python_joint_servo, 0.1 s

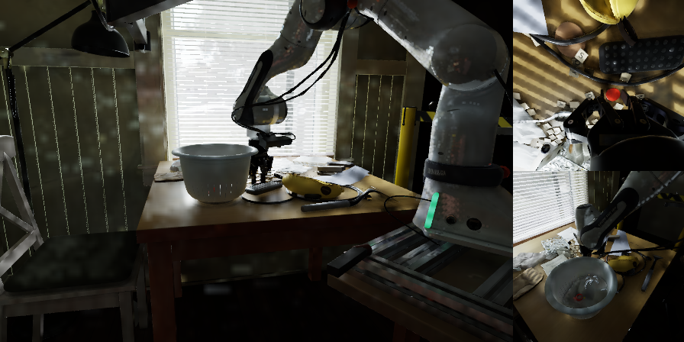R joints 12 48 -15 -96 17 143 -15, 670 -19 11, 0 -1 -100, -7 100 -1, 45. Camera -257 727 322, 76 -61 -22, -62 -78 1
arm.servo_j([0.206, 0.846, -0.255, -1.672, 0.293, 2.500, -0.263])
arm.gripper.move(0.045)

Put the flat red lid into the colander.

arm.servo_j([0.192, 0.854, -0.242, -1.655, 0.295, 2.491, -0.271])
arm.gripper.move(0.044)
